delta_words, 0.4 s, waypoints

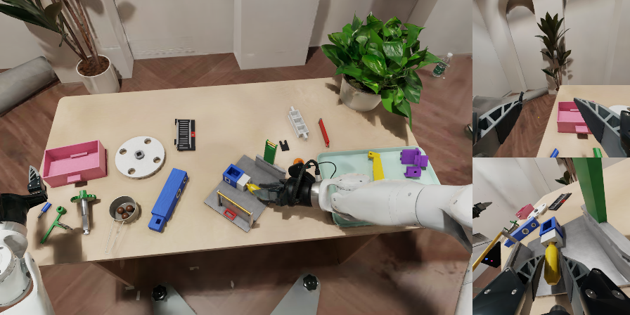R 70 784 382, -85 44 28, 50 55 67, 25. L -512 610 335, -38 18 91, 92 13 36, 82. Camera 816, 0 85 53, 100 0 0

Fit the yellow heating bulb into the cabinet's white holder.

R right 0 tipaway 0 open 12 L right 5 down 6 away 6 tipnear 1 tipright 1
